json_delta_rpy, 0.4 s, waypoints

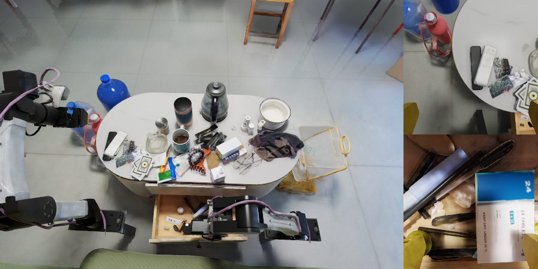R 47 -85 -183, 32 2 -95, 5 -100 0, 82. L 280 427 303, 47 0 -88, 1 -100 1, 94. Camera -106 -44 901, 50 3 -87, 4 -100 -1

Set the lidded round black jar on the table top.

{"right": {"position": {"x": -40.5, "y": 121.9, "z": -14.8}, "rotation": {"roll": -2.4, "pitch": 22.7, "yaw": 0.1}, "grip": 0.87}, "left": {"position": {"x": 0.0, "y": 0.0, "z": 0.1}}}
